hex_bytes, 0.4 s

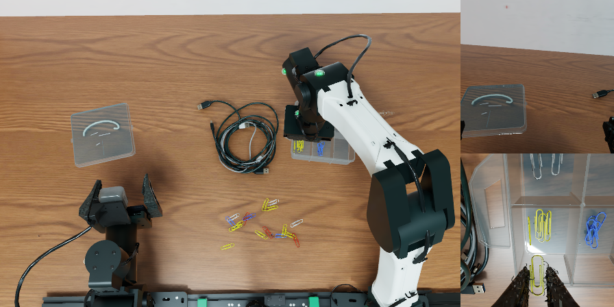R 137 817 331, -1 100 2, 99 1 -11, 7. L -238 731 200, -11 13 99, 99 -2 11, 86. Camera 897, -3 94 34, 100 3 0

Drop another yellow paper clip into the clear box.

81D7F388980182B7F6FFF800800800800800800021
